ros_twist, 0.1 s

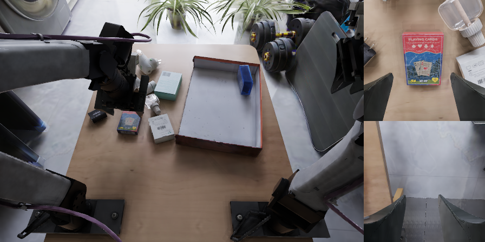R 273 -403 160, 36 1 -93, -1 -100 -1, 44. L 269 149 58, 39 -4 -92, -10 -100 0, 80. Camera -107 -14 547, 58 1 -82, 1 -100 0

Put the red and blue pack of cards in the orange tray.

right_twist: {linear: {x: 0.000, y: 0.000, z: 0.000}, angular: {x: 0.00, y: 0.00, z: 0.00}}
right_gripper: {position: 0.045}
left_twist: {linear: {x: 0.000, y: 0.000, z: 0.000}, angular: {x: 0.00, y: 0.00, z: 0.00}}
left_gripper: {position: 0.079}
